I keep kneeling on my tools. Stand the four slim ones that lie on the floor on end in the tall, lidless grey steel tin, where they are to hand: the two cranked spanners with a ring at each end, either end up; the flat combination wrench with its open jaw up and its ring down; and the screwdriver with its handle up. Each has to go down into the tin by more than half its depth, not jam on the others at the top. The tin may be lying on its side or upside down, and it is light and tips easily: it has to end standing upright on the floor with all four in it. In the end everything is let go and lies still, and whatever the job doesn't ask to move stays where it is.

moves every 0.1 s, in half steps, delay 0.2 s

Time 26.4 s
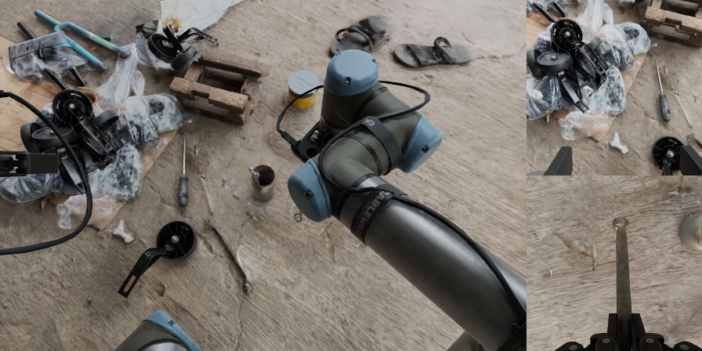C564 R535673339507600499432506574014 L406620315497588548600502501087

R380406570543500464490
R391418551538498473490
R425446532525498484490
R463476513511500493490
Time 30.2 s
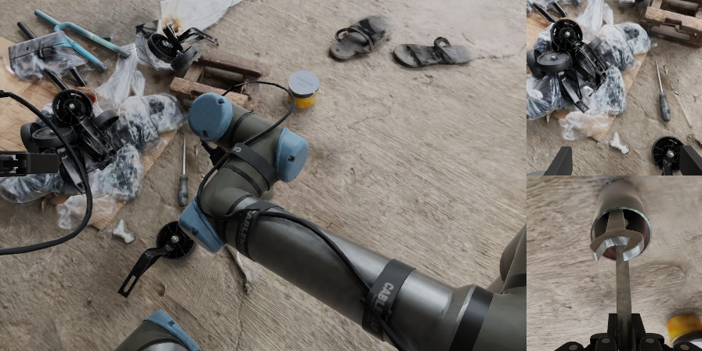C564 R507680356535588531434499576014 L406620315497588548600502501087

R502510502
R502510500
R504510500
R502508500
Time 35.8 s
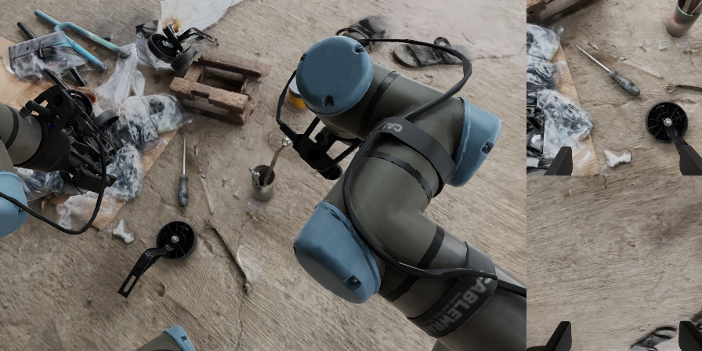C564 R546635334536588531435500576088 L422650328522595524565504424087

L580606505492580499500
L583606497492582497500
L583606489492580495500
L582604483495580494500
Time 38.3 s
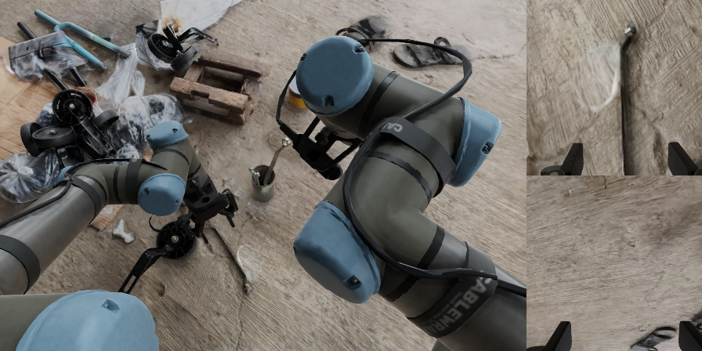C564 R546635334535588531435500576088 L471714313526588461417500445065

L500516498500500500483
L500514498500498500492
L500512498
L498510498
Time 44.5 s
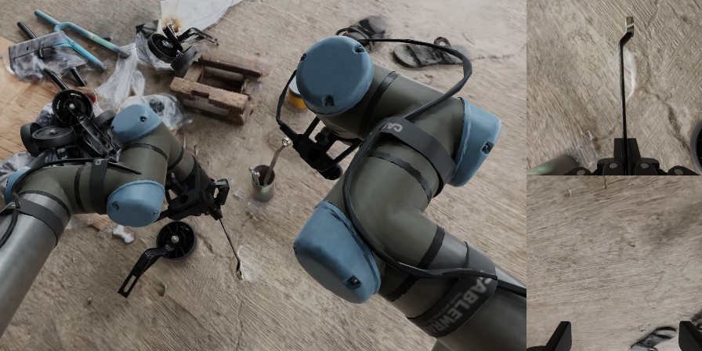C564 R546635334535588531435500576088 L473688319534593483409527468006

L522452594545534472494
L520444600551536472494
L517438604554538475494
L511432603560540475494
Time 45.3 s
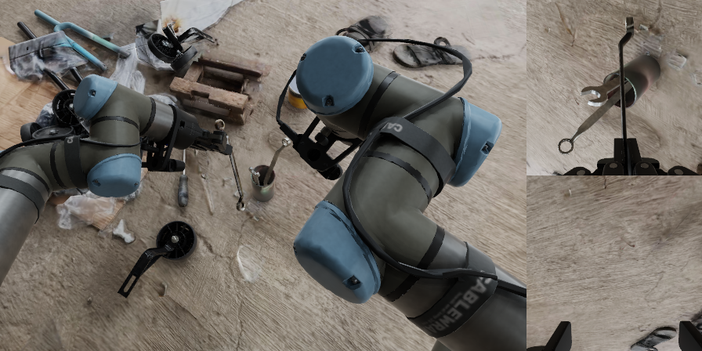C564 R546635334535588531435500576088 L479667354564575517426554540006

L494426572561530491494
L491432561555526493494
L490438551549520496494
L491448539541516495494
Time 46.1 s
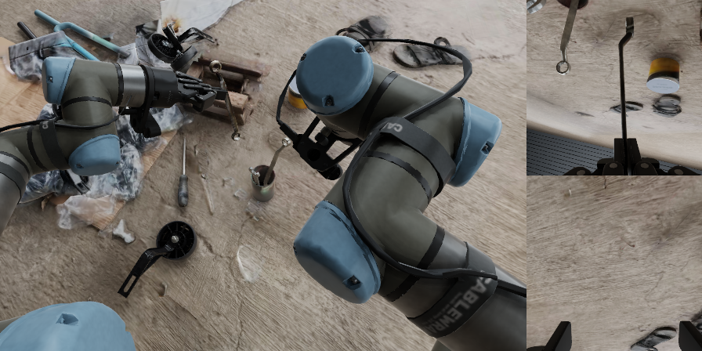C564 R546635334535588531435500576088 L478647373576554535446523581006

hold
hold
hold
hold
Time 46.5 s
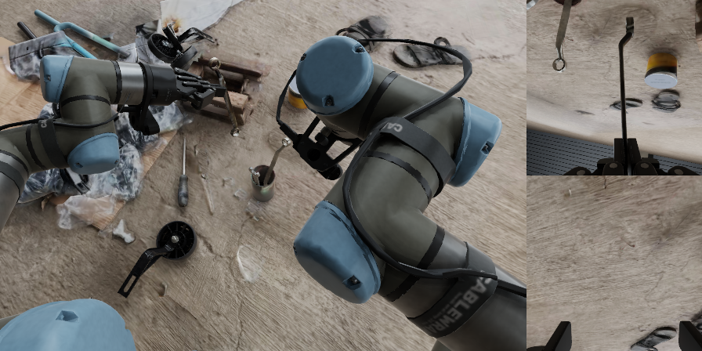C564 R546635334535588531435500576088 L477646374576553536447521582006

L520508478
L567530425
L603548376
L595546380
L548524434
L514506481
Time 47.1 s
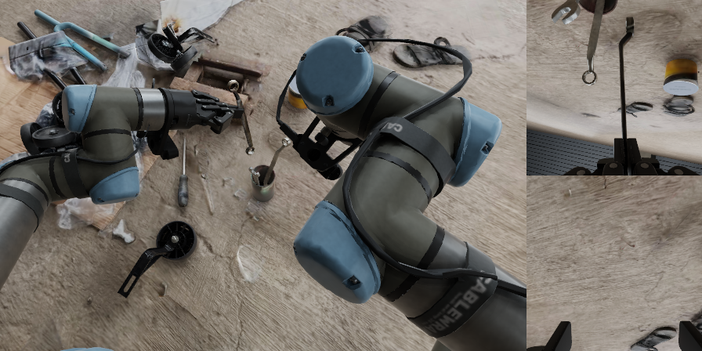C564 R546635334535588531435500576088 L489651360576553536447521582006

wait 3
L500512500
L500524500500502500494
L500534500500504500494
L498536500
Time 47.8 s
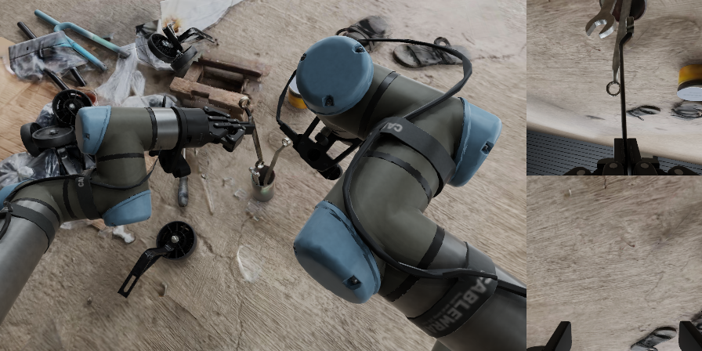C564 R546635334535588531435500576088 L493654354576553536447520582006

L498524500
L500524500
L500524500
L500536500
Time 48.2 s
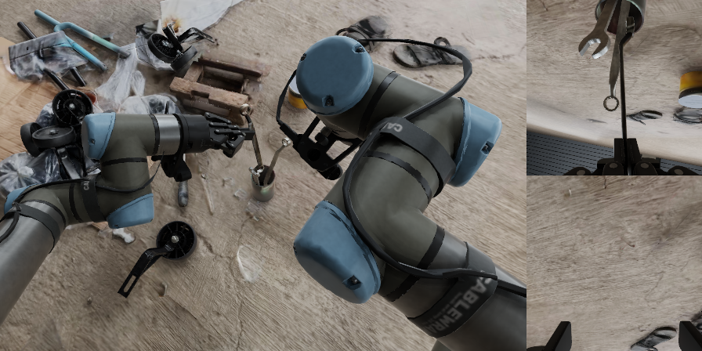C564 R546635334535588531435500576088 L493659354577553535448520583006

L500536500
L500536500
L500526500
L500526500
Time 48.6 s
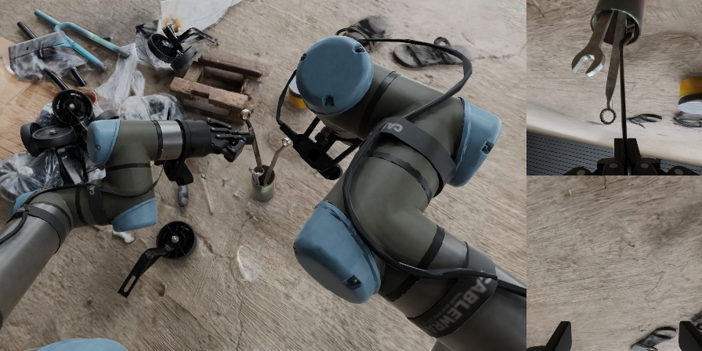C564 R546635334535588531435500576088 L492665354577553535448520583006

L500528500
L498534500
L498530500
L498528500
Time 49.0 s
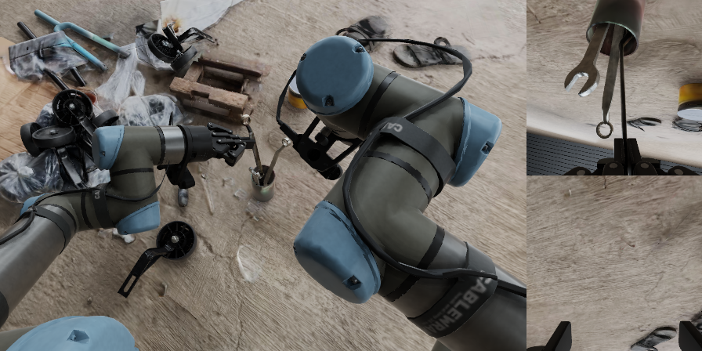C564 R546635334535588531435500576088 L492670354577553535448520583006

L500526500
L500520500
L500518500
L500516500
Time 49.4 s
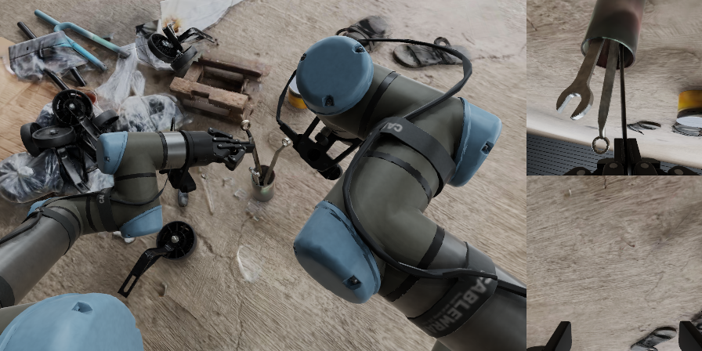C564 R546635334535588531435500576088 L492674355577553535448520583006

L500518500
L500516500
L500516498
L500514498
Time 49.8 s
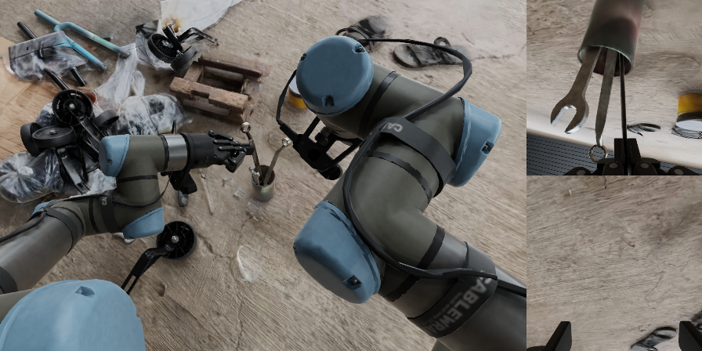C564 R546635334535588531435500576088 L492677355577553535448520583006

L500512500
L500510500
L500510500
L500510498
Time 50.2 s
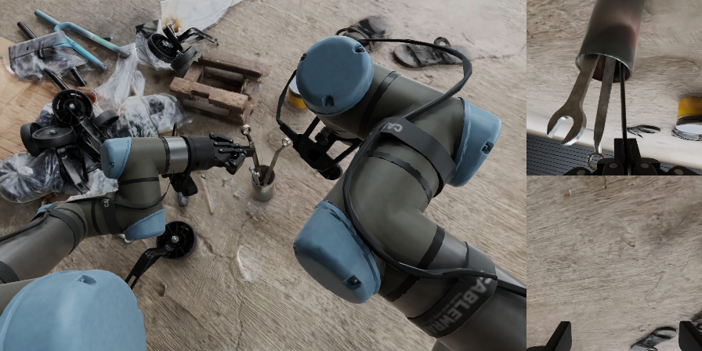C564 R546635334535588531435500576088 L492679355577553535448520583006

L500510500
L500508500
L500508500
L500506500
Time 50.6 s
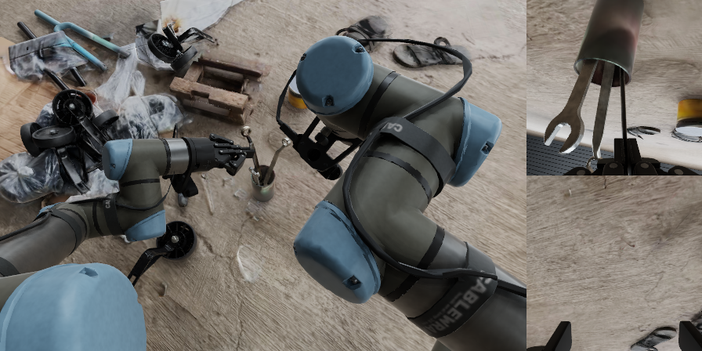C564 R546635334535588531435500576088 L492680355577553535448520583006

L500508500
L500508500
L500508498
L500508498
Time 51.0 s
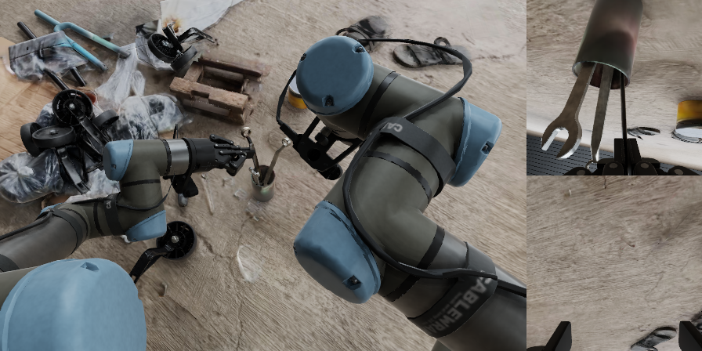C564 R546635334535588531435500576088 L492681355577553535448520583006

L500508498
L500508500
L500508500
L500506500
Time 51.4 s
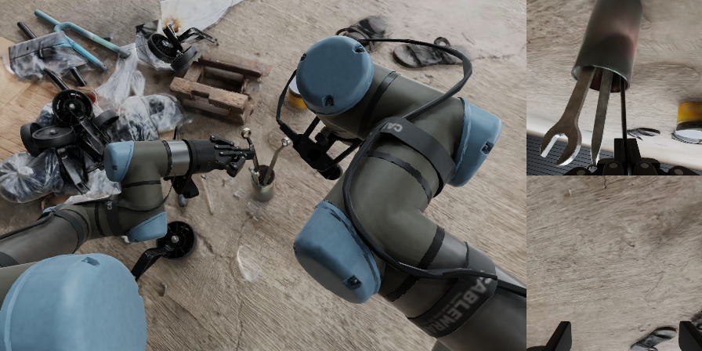C564 R546635334535588531435500576088 L492682355577553535448520583006

L500504500
hold
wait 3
L500500500500502500514
L500500500500502500512
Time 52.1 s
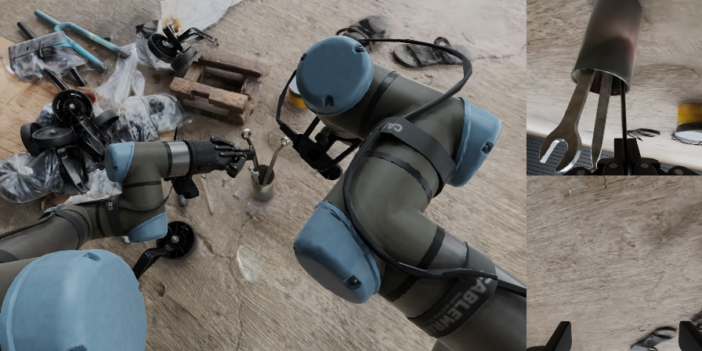C564 R546635334535588531435500576088 L492683355577553535448520583006

L490492497500500500512
L483484492
L460466480
L444454473
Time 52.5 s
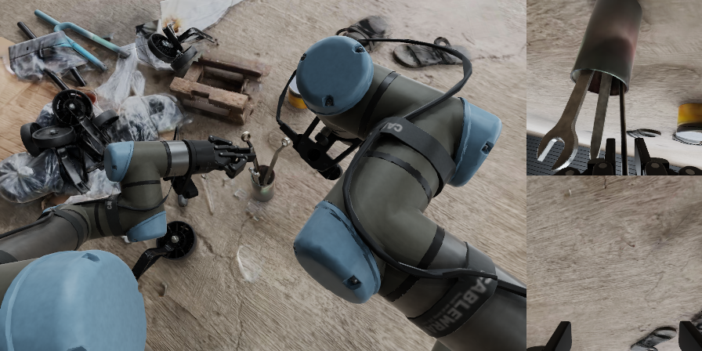C564 R546635334535588531435500576088 L491683355577553535448520583018

L430444468500500500528
L432446468500500500528
L458466480469478485527
L483484492436456470516
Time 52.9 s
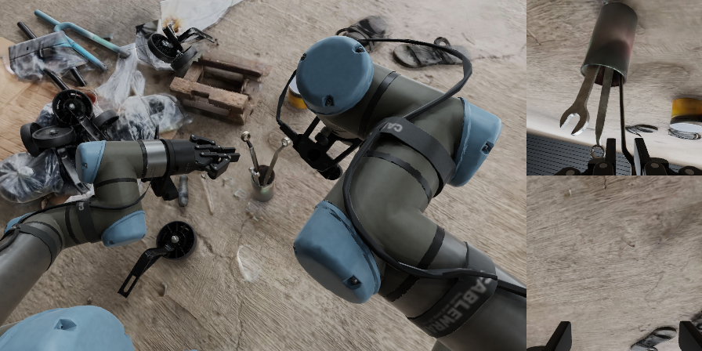C564 R546635334535588531435500576088 L481675350577553535448521583024

L500500500411440458500
L500500498409440458500
L500500498411440458500
L500500498409440460500
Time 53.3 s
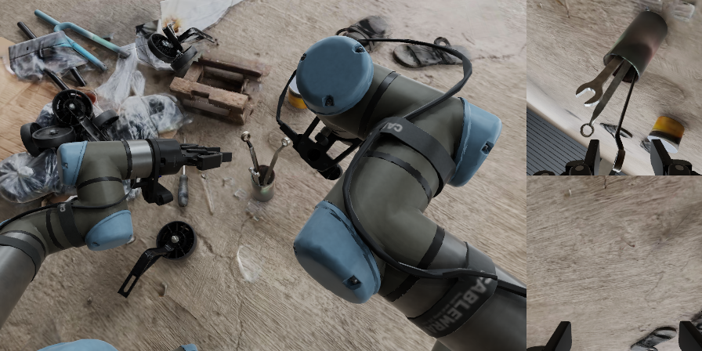C564 R546635334535588531435500576088 L477671348577553535437558552046

L500502498411440460500
L500500500411440460500
L502500500411438460500
L502500498409440460500
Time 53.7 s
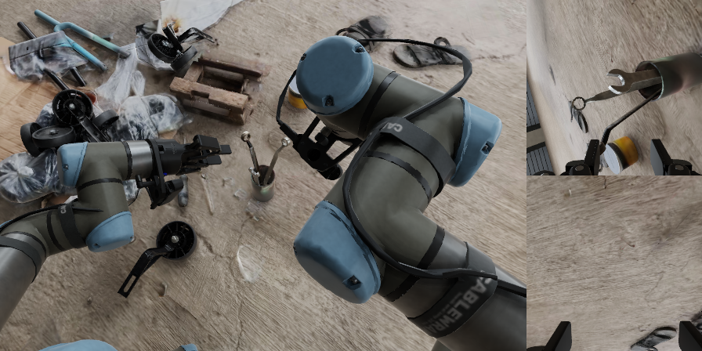C564 R546635334535588531435500576088 L477671348578553535449585486046

L502500498411440460500
L500498500411440460500
L500498500411438460500
L500500500411440460500
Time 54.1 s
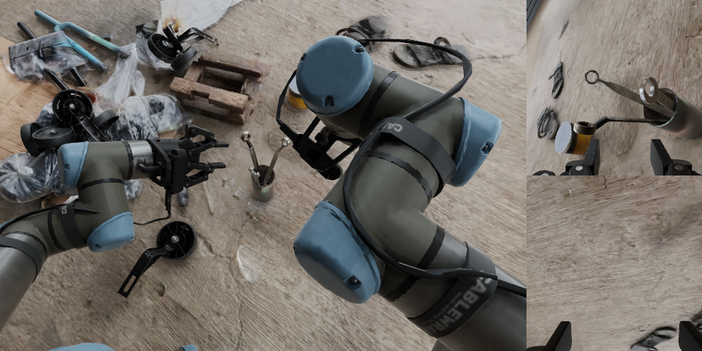C564 R546635334535588531435500576088 L477672348578553535487567427046

L502500500411440460500
L502500500411440460500
L502500500442462475500
L500498498475484488500
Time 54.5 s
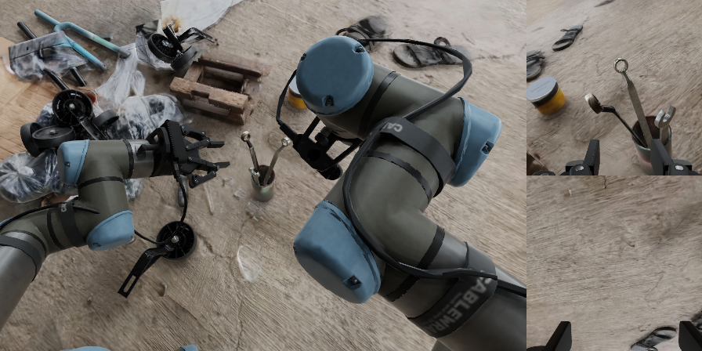C564 R546635334535588531435500576088 L477672348577553535532515406046

hold
hold
hold
hold
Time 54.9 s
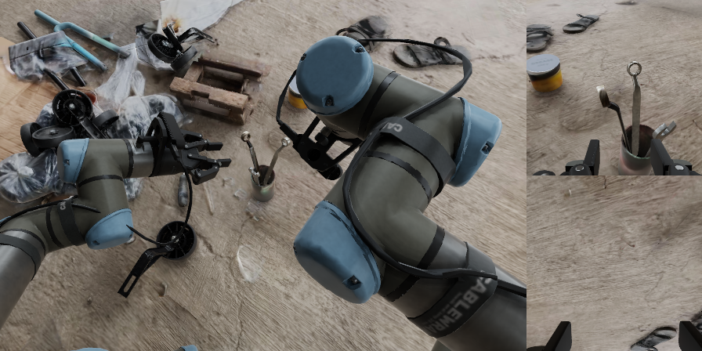C564 R546635334535588531435500576088 L477671348578553535544495410046

R535474487
R572448476
R564454479
R529480492
hold
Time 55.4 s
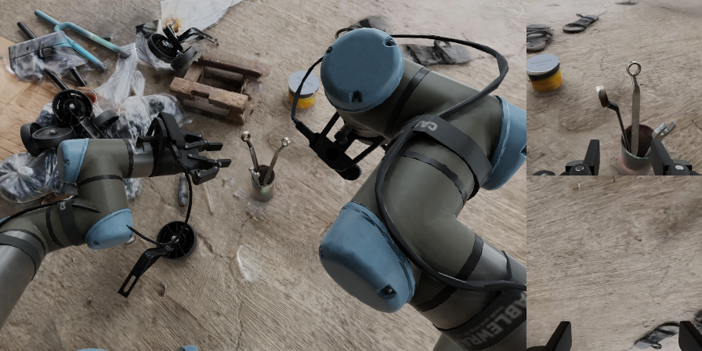C564 R553629332535588531435500576088 L477671348578553535543495410046

hold
L500506500500498502500
L496520502496494506500
L490542501489490509500
L484564501481484512500
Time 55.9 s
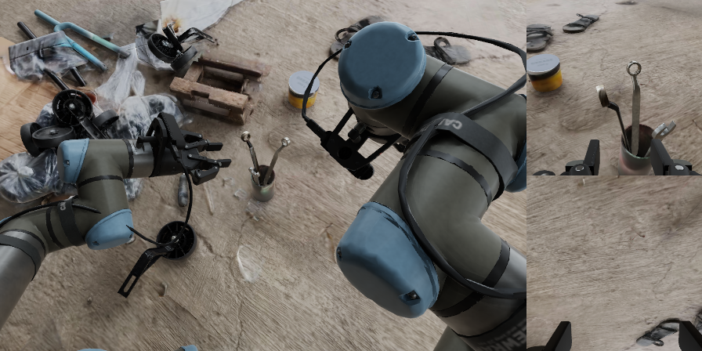C564 R555628331535588531435500576088 L477672348577553535544495410046

L476580500477476516500
L470590501474468520500
L462596503476460522500
L454596502476454524500
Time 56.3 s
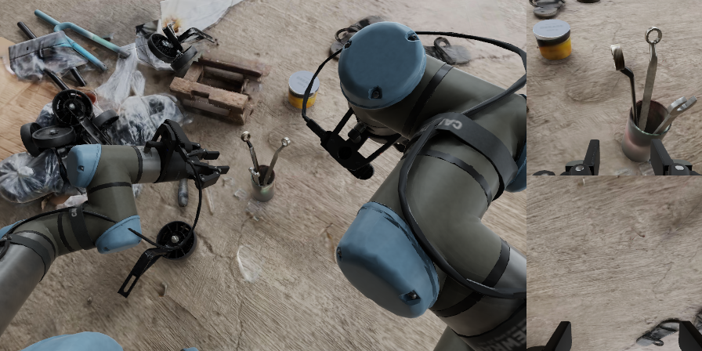C564 R555628331535588531435500576088 L474683348568563537555489417046

L446592503480448522500
L440582503482444521500
L438574501488440519500
L436560499492438517500
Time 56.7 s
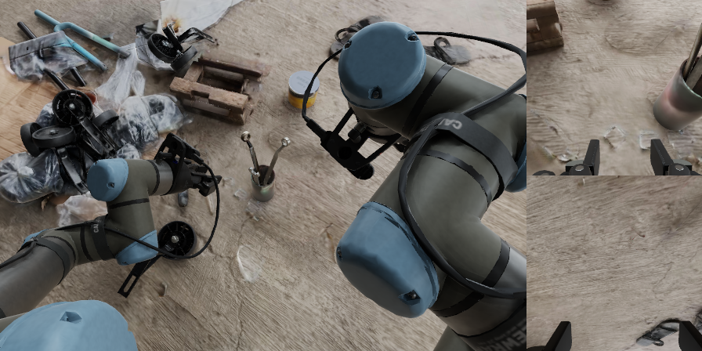C564 R555628331535588531435500576088 L465700349546577544578489439046

L436546497499438514500
L436532497503440510500
L440522493507446507500
L449514492510452505500
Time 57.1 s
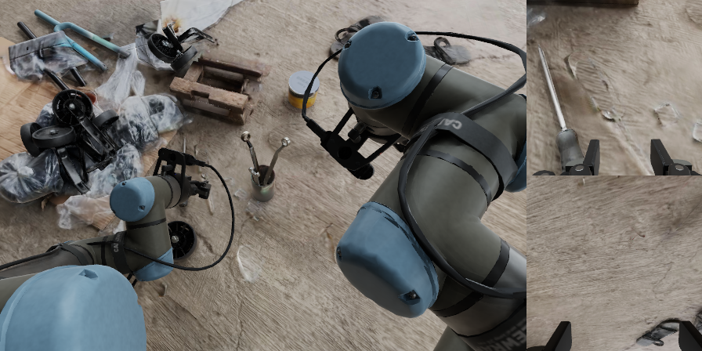C564 R555628331535588531435500576088 L453710349518583553596496473046

L459508490510460503500
L470504493508470503500
L480502496504482502500
L492500497502492500500
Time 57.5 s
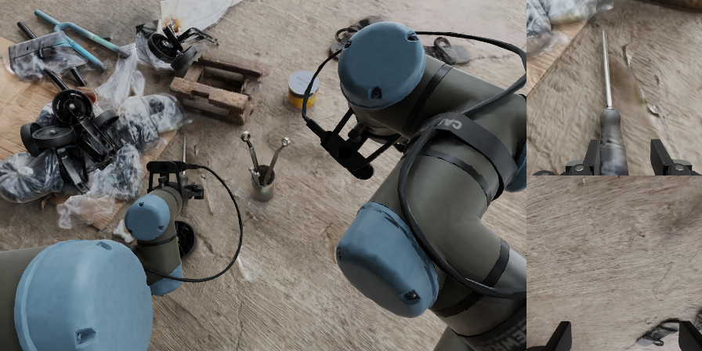C564 R555628331535588531435500576088 L444712347499580561600500502046

hold
hold
hold
hold
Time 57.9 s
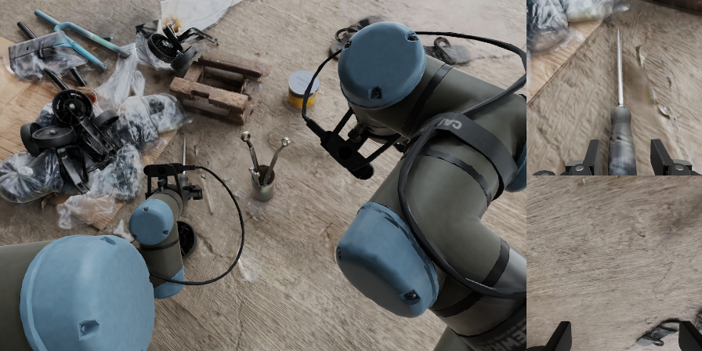C564 R555628331535588531435500576088 L443713347495579561600500508046

L498508502
L498514500
L498520500
L500518498
L500516498
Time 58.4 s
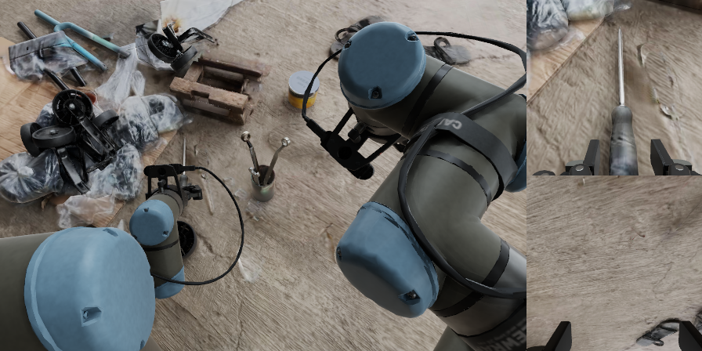C564 R555628331535588531435500576088 L442714347495579562600500508046

L500514498
L500514498
L500514500
L500512498498502502500
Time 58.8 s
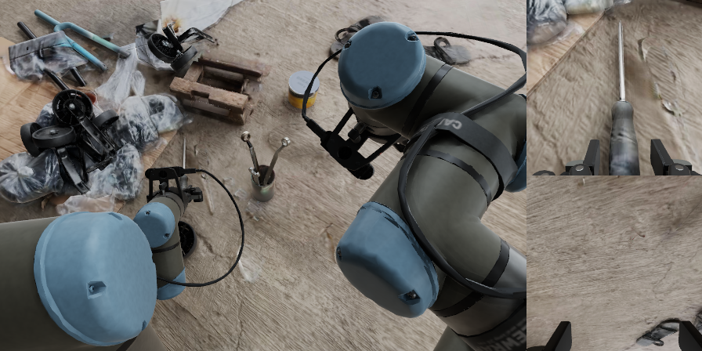C564 R555628331535588531435500576088 L442717347495579562600500508046

L500510500
L498508500
L500508500
L500506500
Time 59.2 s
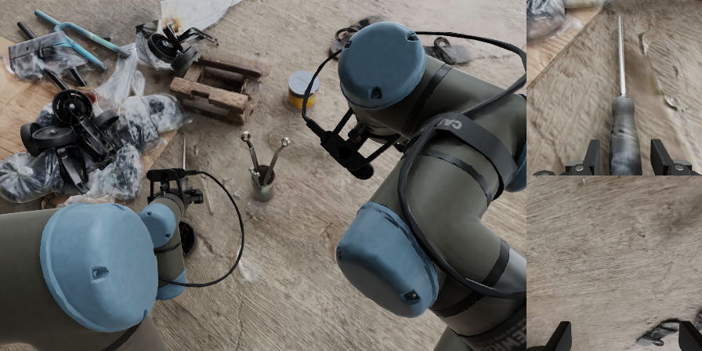C564 R555628331535588531435500576088 L442719347495579561600500508046

L500506500
L500506500
L500506500
L502506500
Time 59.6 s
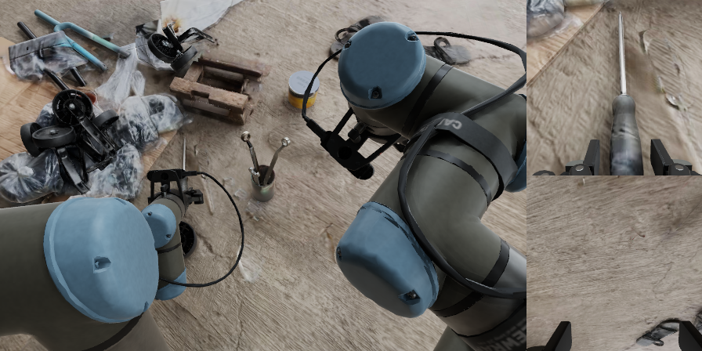C564 R555628331535588531435500576088 L442720347495579561600501508046

L502506500
L500506500
L500506500
L500506500
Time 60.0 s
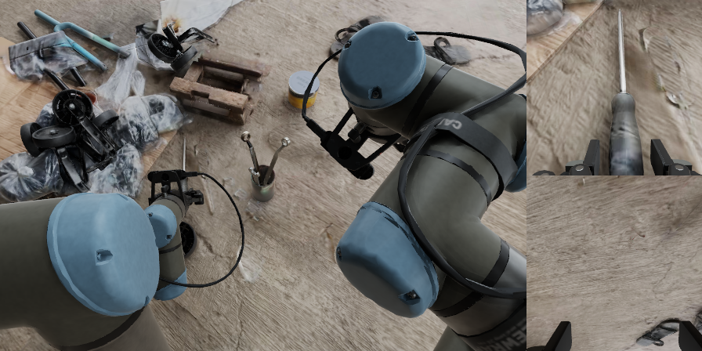C564 R555628331535588531435500576088 L442721347495579561600501507046

L500506500
L500506500
L500504500
hold
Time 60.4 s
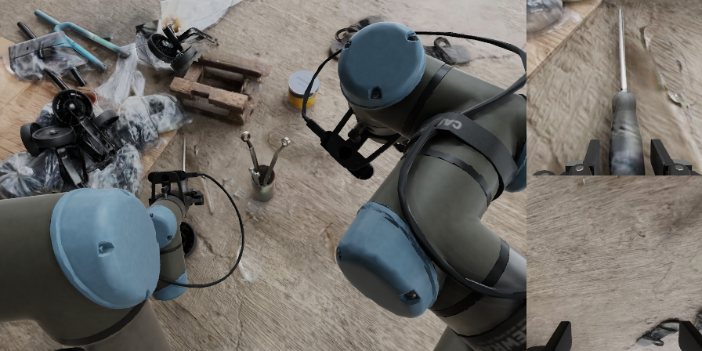C564 R555628331535588531435500576088 L442722347495579561600501508046

hold
hold
hold
L500500500500500500460
L500500500500500500460
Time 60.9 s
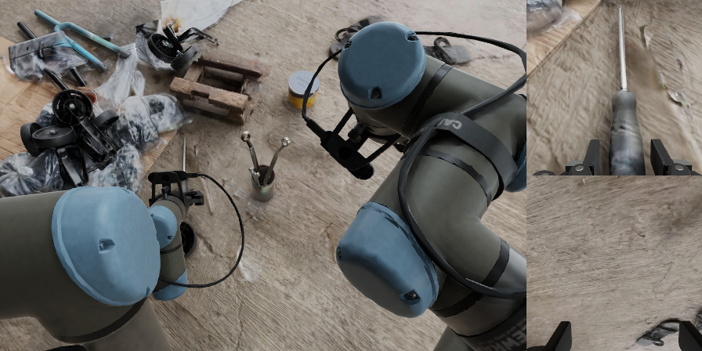C564 R555628331535588531435500576088 L442722347495579561600501507046

L500500500500500500460
L500500500500500500469
L500500500500500500469
L500500500500500500469
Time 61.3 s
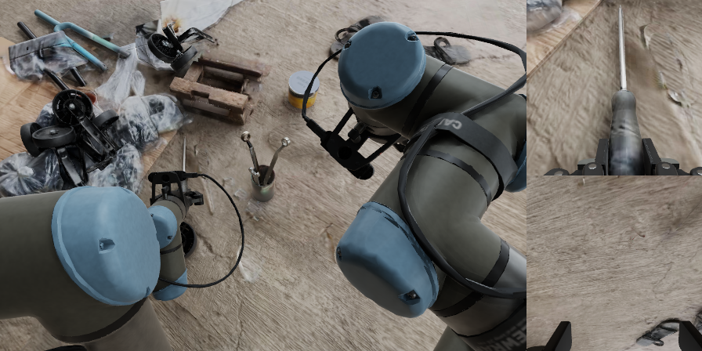C564 R555628331535588531435500576088 L442722347495579561600501507031

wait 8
L500492500
L500482500
L504454498
L510432495
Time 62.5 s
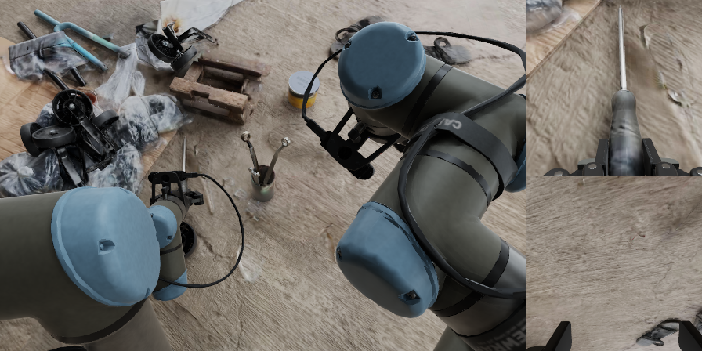C564 R555628331535588531435500576088 L442721347495579561600501507031

L525424488495490490490
L538434483488480479490
L550442480482474472490
L554444479482474472490
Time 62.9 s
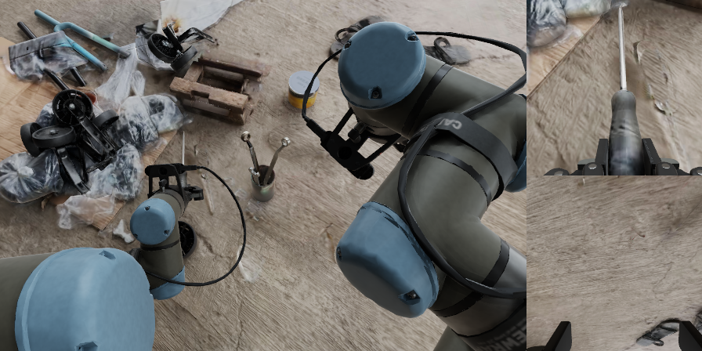C564 R555628331535588531435500576088 L445711345496581559599497511031

L556444477482476472490
L556446477482474472490
L556446477482476472490
L556446477482474472490
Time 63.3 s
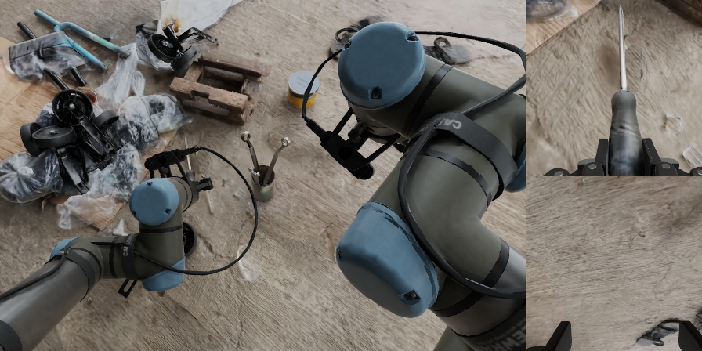C564 R555628331535588531435500576088 L454701341502587549594482528031

L556444477482474470490
L556444477482474470490
L556446477482474472490
L556446477482476472490
